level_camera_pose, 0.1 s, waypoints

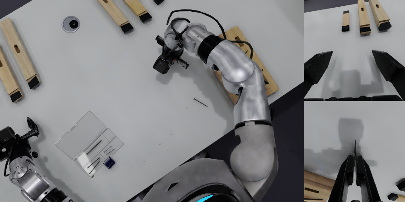R 53 761 255, -7 99 -12, -84 1 55, 2. L -392 741 55, -48 53 70, 85 10 51, 85. Camera 773, 0 98 18, 100 0 0
R513690314493599488416501555002 L402685264452553570585510551085

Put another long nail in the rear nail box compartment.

R510681312494599488417501555000
